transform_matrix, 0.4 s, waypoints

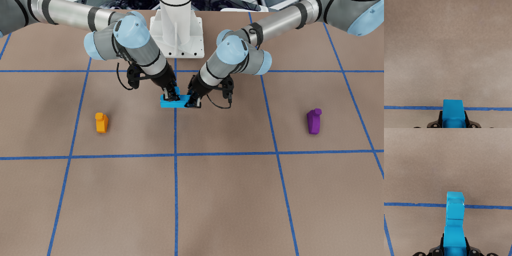R 402 0 117, 0 35 -94, -100 0 0, 31. L 403 42 67, -1 -39 -92, 100 -2 0, 32. Camera 824 9 781, -39 6 -92, 4 100 5
right matrix: -0.003 -1.000 0.003 0.402 -0.937 0.004 0.348 0.000 -0.348 -0.002 -0.937 0.117; gripper: 0.031
left matrix: 0.020 1.000 -0.010 0.403 0.921 -0.022 -0.388 0.042 -0.388 -0.001 -0.922 0.067; gripper: 0.032

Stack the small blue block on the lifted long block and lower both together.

right matrix: -0.004 -1.000 0.002 0.401 -0.938 0.004 0.347 -0.001 -0.347 0.000 -0.938 0.096; gripper: 0.000
left matrix: 0.020 1.000 -0.009 0.403 0.921 -0.022 -0.388 0.043 -0.388 0.000 -0.922 0.047; gripper: 0.000
